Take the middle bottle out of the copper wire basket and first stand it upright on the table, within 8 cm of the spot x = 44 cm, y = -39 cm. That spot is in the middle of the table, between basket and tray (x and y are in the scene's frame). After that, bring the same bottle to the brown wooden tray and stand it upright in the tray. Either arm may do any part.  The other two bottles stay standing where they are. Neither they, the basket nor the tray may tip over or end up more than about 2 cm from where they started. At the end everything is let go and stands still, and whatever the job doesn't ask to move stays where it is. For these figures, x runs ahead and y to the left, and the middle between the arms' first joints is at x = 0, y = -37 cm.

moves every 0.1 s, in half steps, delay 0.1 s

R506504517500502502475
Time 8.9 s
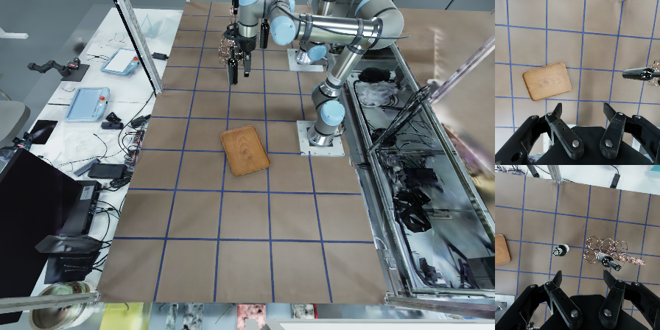C561 R484656583492600501487497599088 L501665468498600504494496600087

R515510532499504506475
R531522574499510514475
R547530609498516522490
R561546647497520528484
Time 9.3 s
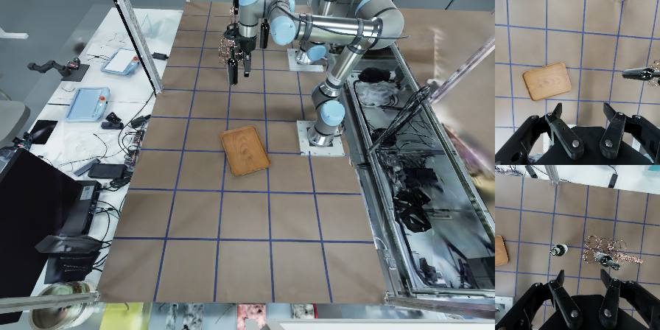C561 R486658587490599501489497599071 L501665468498600504494496600087

R571558672497524532500
R568572678496524534500
R564584678496526534500
R547590650497522532500
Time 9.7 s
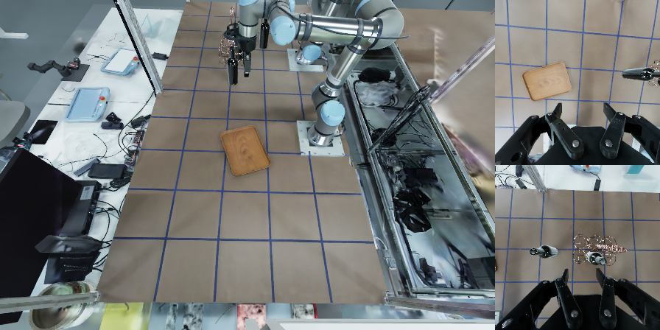C561 R493664607478597501499498600063 L501665468498600504494496600087

R531596624497520528500
R515584586500516522500
R502572557500512518500
R499550532501508512500
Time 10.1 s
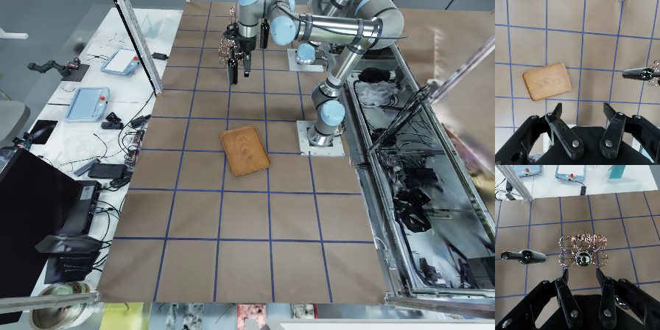C561 R498675622466594503507500600063 L501665468498600504494496600087

R496530518499504508500
R497516508
R500506504
hold
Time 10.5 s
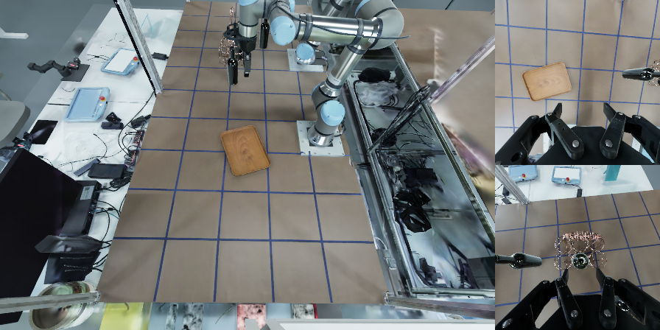C561 R497680625463593504510500600063 L501665468498600504494496600087

hold
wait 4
R494514501
R490528503
R481558504500502498500
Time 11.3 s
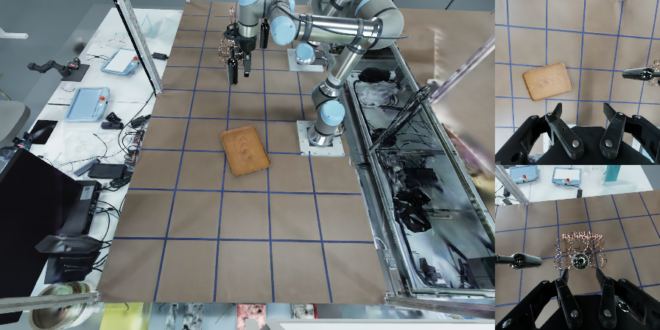C561 R497680626462593503510500600063 L501665468498600504494496600087

R473584507
R465600506
R461610508
R463602506
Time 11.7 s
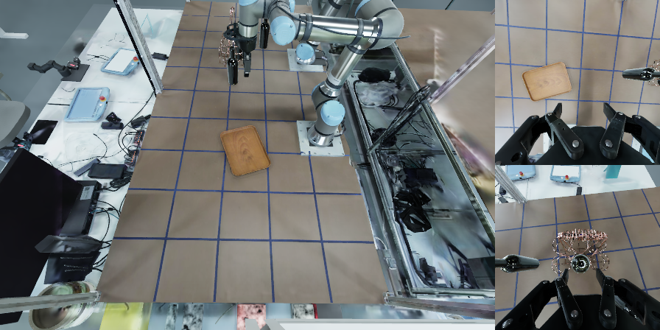C561 R494689626463593504510500599063 L501665468498600504494496600087

R467590505
R476568503
R482552502
R488534501500502500460
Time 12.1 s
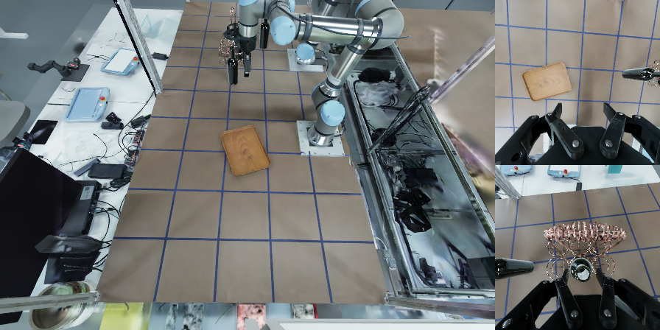C561 R490699627463593504511500599063 L501665468498600504494496600087

R494522501500502500460
R496512500500502500460
R498508500
R500504500500500500460
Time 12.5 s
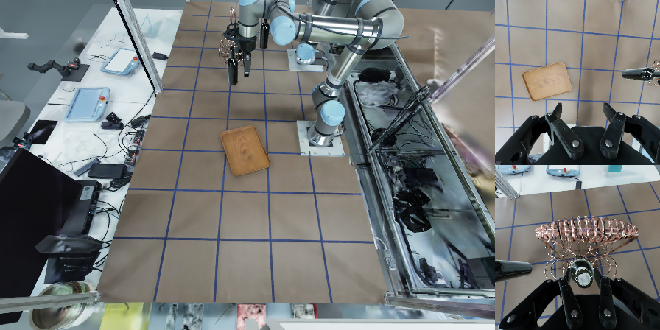C561 R489702627463593504511500599046 L501665468498600504494496600087

R500504500500500500462
R500504500500500500470
R500504500500500498470
R502502500500500498469
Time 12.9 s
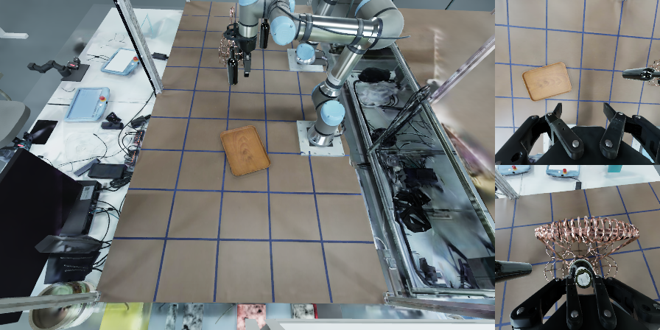C561 R489702627462593504511500599031 L501665468498600504494496600087

hold
hold
hold
hold
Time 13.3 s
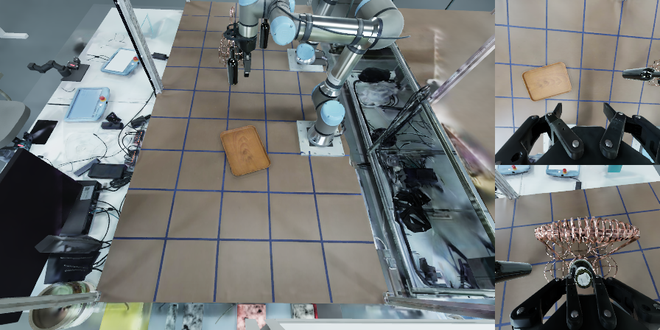C561 R489703627462593504511500599031 L501665468498600504494496600087

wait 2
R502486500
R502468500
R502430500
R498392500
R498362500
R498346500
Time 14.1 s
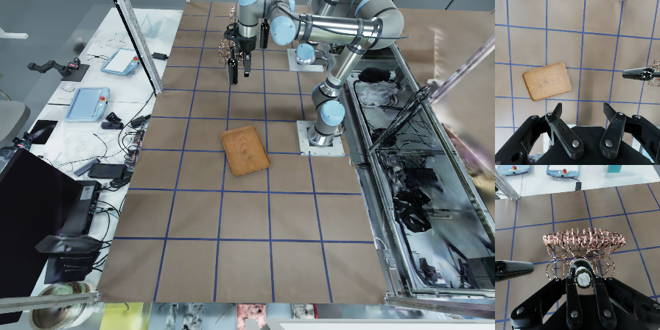C561 R489696627464593504511500599031 L501665468498600504494496600087

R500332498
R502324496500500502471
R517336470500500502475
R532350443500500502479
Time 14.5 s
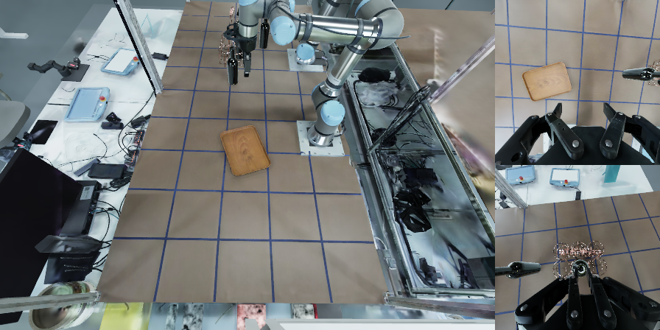C561 R489678627463593504511500599015 L501665468498600504494496600087

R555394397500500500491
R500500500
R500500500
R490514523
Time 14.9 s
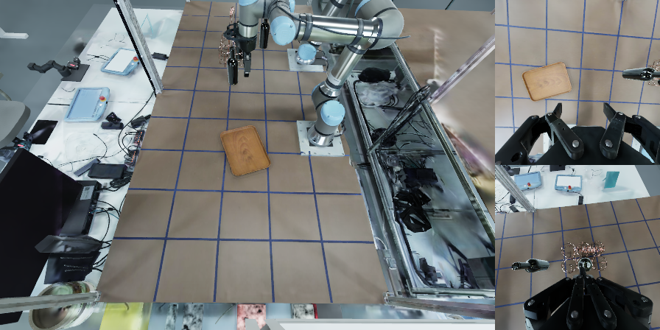C561 R492665620463593504511500599000 L501665468498600504494496600087

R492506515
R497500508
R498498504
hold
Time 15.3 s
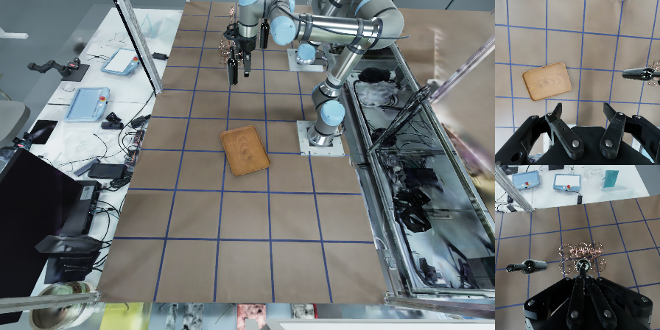C561 R491667623463593504512500599000 L501665468498600504494496600087

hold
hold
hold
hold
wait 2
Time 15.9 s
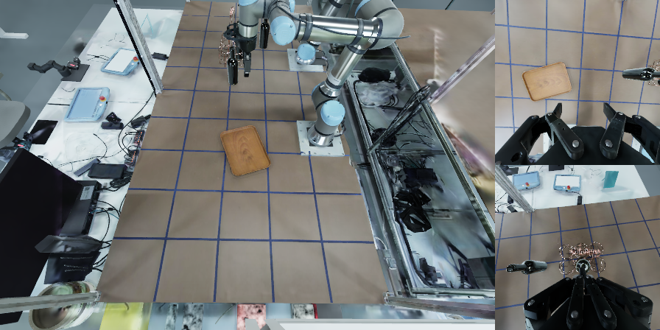C561 R491667623463593504511500599000 L501665468498600504494496600087

hold
R514506503500500500540
R527510507500500500540
R545530515500500500540
R558550522500500500540
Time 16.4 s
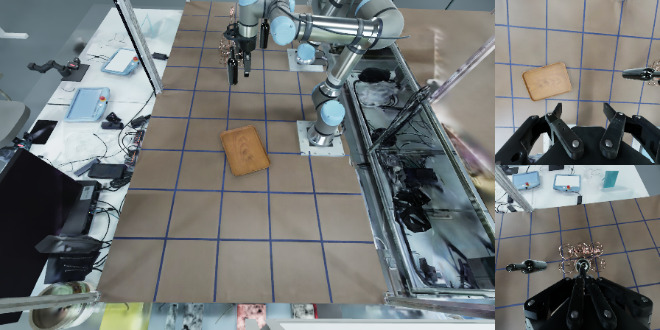C561 R492667623463593504511500599005 L501665468498600504494496600087

R548568523500500502540
R532580521500500502538
R514574516500500502523
R503564510500500502522
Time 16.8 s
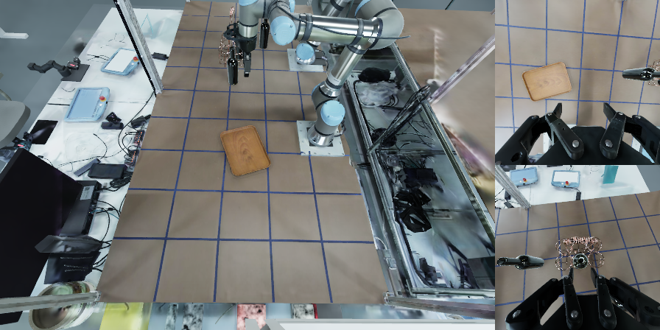C561 R497674626463593504511500599043 L501665468498600504494496600087

R497544506500500500516
R498528504500500500505
R498516502
R500510500
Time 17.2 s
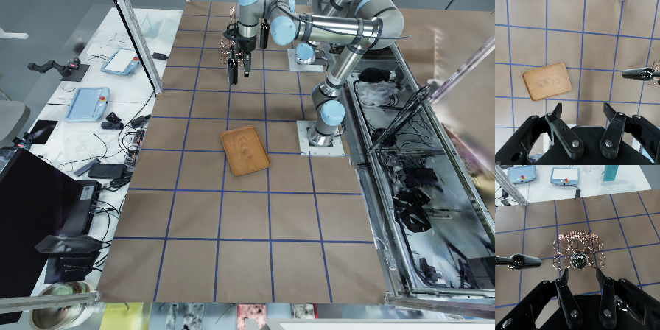C561 R497680627463593504511500599062 L501665468498600504494496600087

R500506500
hold
hold
hold
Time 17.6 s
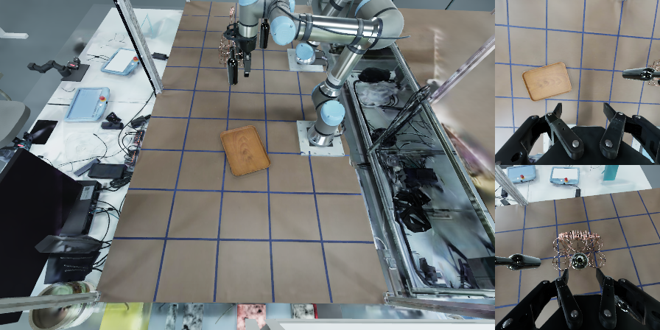C561 R497681627463593504511501599062 L501665468498600504494496600087

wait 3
R494512499
R488526501
R476554500
R466578500500502500500
R458596502
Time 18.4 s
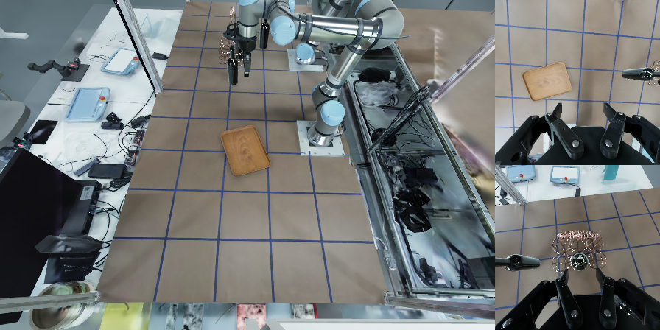C561 R496684627463593504511501599062 L501665468498600504494496600087

R455606503
R459598504
R466588502
R474566501
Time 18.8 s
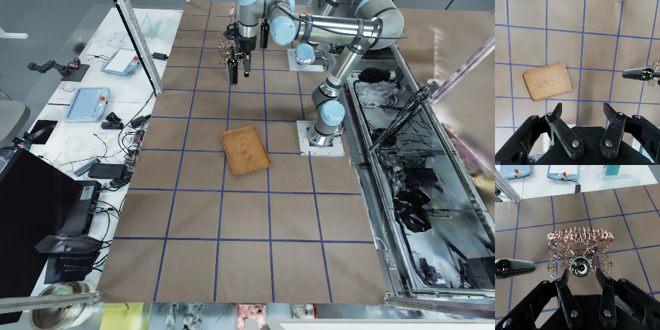C561 R491696627463593504512501599062 L501665468498600504494496600087

R480550502
R488532501500500500460
R492520501500500500460
R496510500500500500460
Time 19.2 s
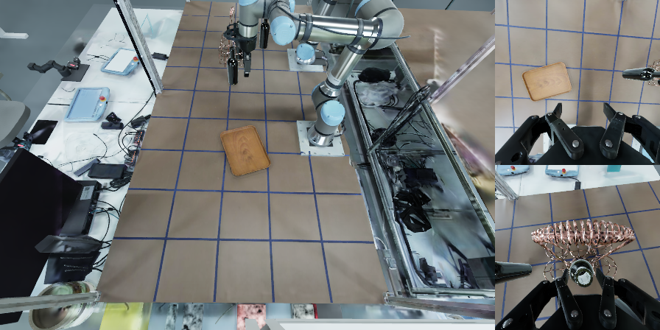C561 R488702628463593504512501599062 L501665468498600504494496600087

R498506500
R500502500500500500460
R500500500500500500462
R500500500500500500470
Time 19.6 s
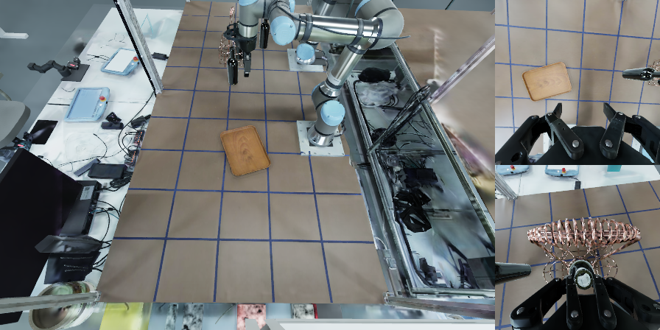C561 R488703628463593504512500599031 L501665468498600504494496600087

R500500500500500500470
R500484500500500500470
R500466500
R500428500
R500390500
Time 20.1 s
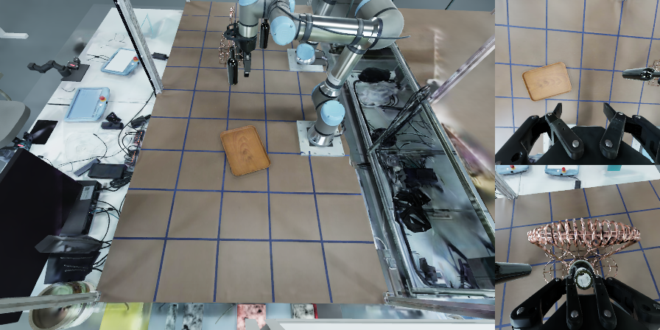C561 R488703627463593504512501599031 L501665468498600504494496600087

R500362500
R500344500
R500332500
R502322498
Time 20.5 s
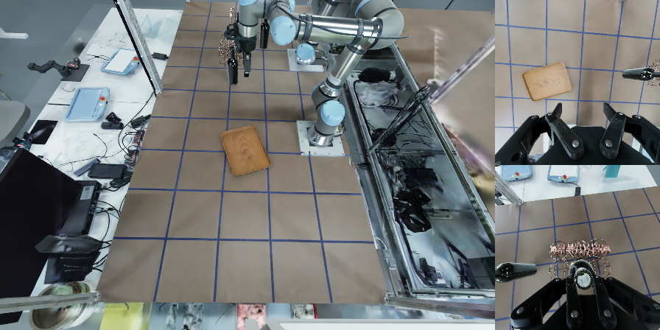C561 R488688628463593504512501599031 L501665468498600504494496600087

R517334470
R532350443
R555394397
R575432361
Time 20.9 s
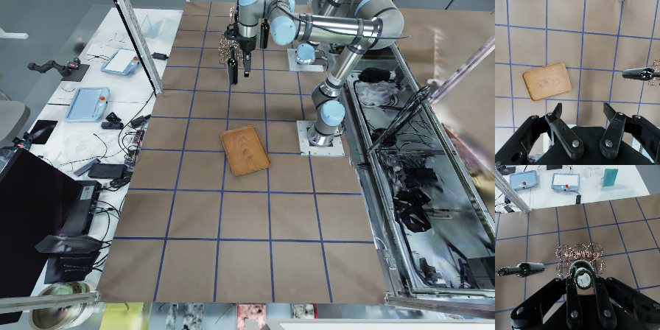C561 R489669625463593504512501599031 L501665468498600504494496600087

R584472332
R588498314
R581518303
R573530296
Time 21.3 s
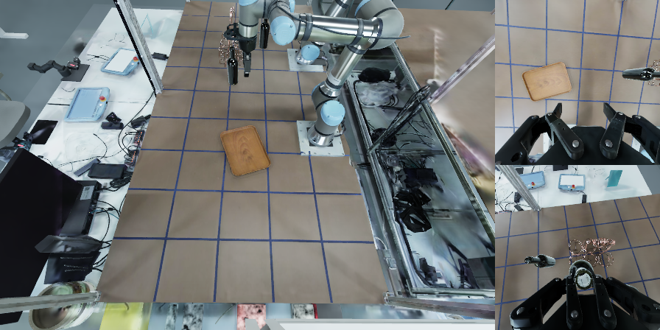C561 R498664606463593504512500599031 L501665468498600504494496600087

R556536293
R542542289
R522550287
R504556285
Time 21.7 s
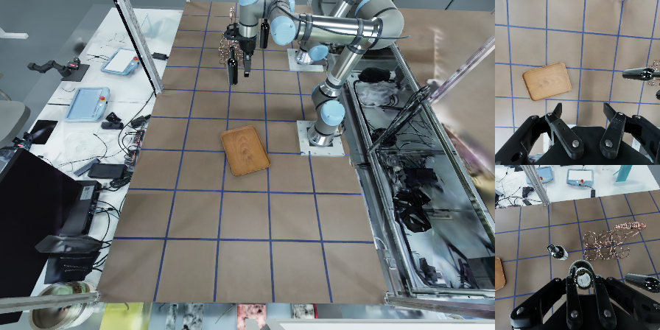C561 R505669581463593504512500599031 L501665468498600504494496600087

R490568290
R481582295
R480602321
R480620343
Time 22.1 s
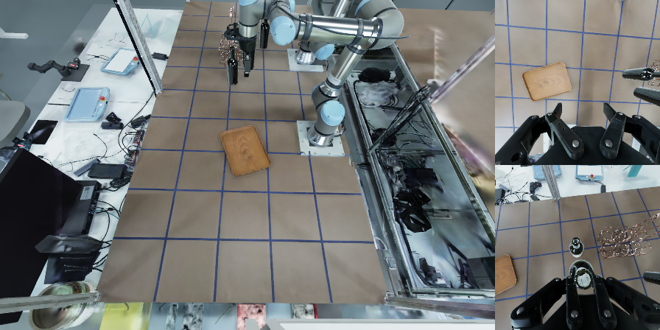C561 R505677556463593504512500599031 L501665468498600504494496600087

R486624384
R489622416
R493604449
R497584472
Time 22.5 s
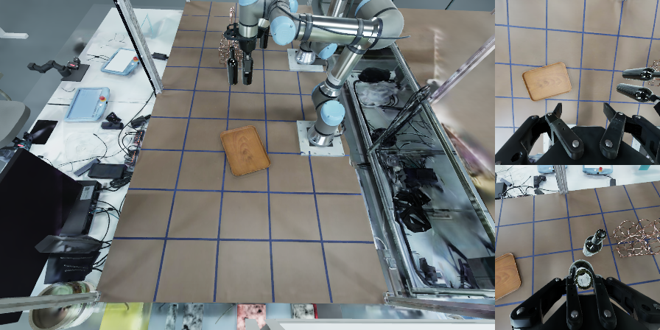C561 R503692540463593504512500599031 L501665468498600504494496600087

R497556486
R499534494
R498518498
R498508498
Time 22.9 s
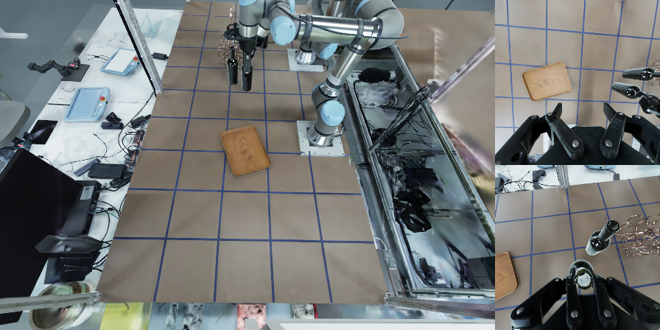C561 R503700538463593504512500599031 L501665468498600504494496600087

hold
hold
R500496500
R500494500
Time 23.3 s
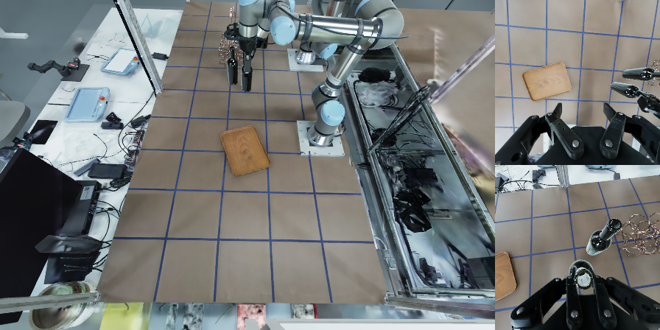C561 R502701537463593504512500599031 L501665468498600504494496600087

R500494500
R500494500
R500494500
R500496500
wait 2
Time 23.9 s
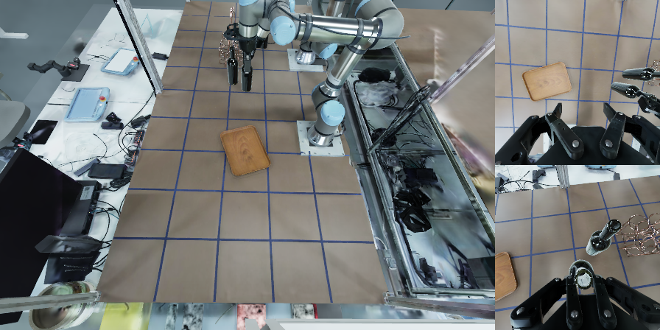C561 R502701537463593504512500599031 L501665468498600504494496600087

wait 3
R500512500
R500524500
R500530500
R500536500
R500528500
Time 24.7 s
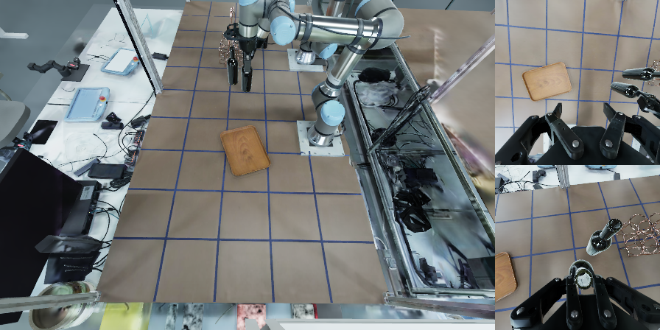C561 R502702537462593504512501599031 L501665468498600504494496600087

R500520500
R500514502
R500510502
R500508502
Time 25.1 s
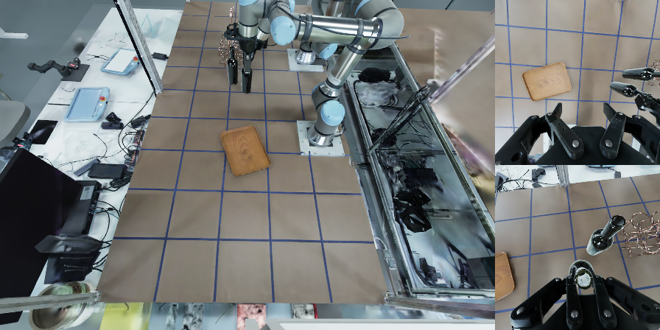C561 R502704537462593504512501599031 L501665468498600504494496600087

R500506500
hold
hold
hold
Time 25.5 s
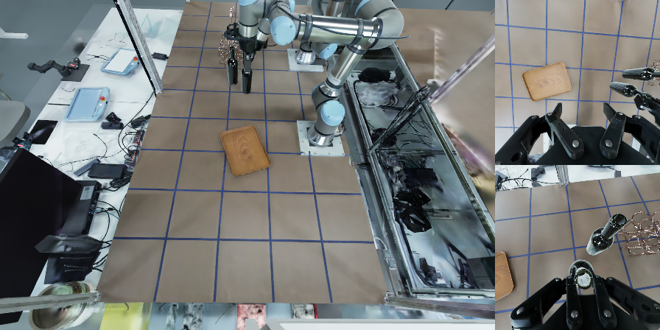C561 R502705537462593504512500599031 L501665468498600504494496600087

hold
R502498500500500500540
R502498500500500500540
R504490500500500500540
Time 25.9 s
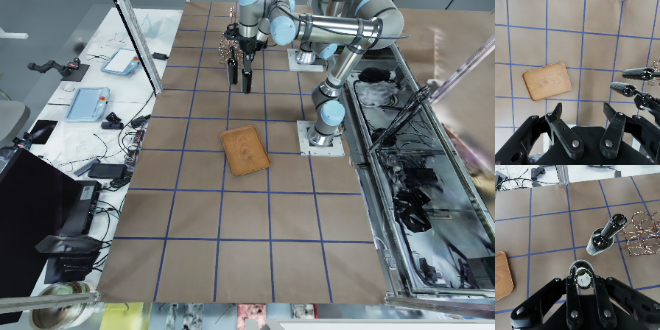C561 R502705537462593504512500599031 L501665468498600504494496600087

R508482499500500500540
R518456498500500500540
R526430497500502500538
R540392498500502500524 L502500516500500500474
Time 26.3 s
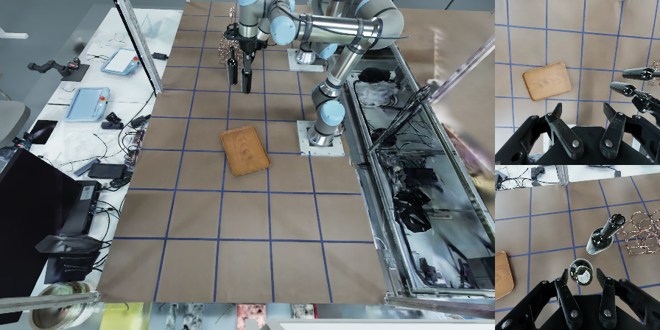C561 R503703537463593504512500599068 L501665468498600504494496600087

R554358500500502500517 L503502532500502502474
R557348534500500500516 L508504575500504504474
R557348570500500502506 L511506612497506506490
R544374621 L517510651497508506481
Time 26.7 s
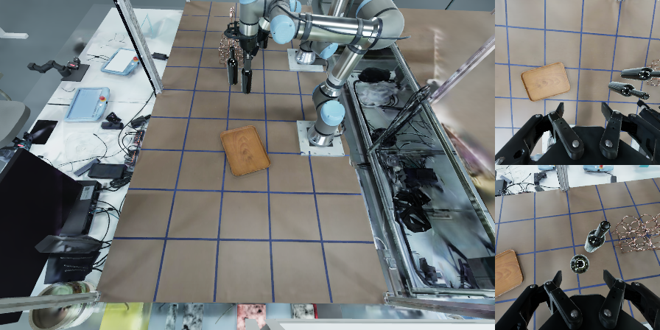C561 R509689538463593505513500599088 L502665472498600504495496600073

R532400660 L520512679497510508500
R519428689 L522514699497512508500
R513450706 L523512709497512510500
R509462706 L522516715497512510500
